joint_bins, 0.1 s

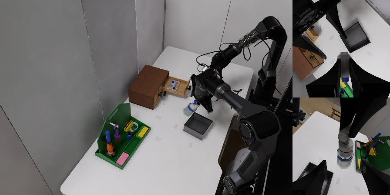R joints 26 94 -43 -83 -50 15, 253 0 205, 12 91 -40, 88 8 47, 63. L joints -38 86 -71 -16 59 100, 239 51 246, 12 -40 -91, -71 61 -36, 14. Camera 95 842 1046, 32 -63 -71, -89 -45 0

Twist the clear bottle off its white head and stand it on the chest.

128 128 128 128 128 129 164 128 127 129 128 127 128 0
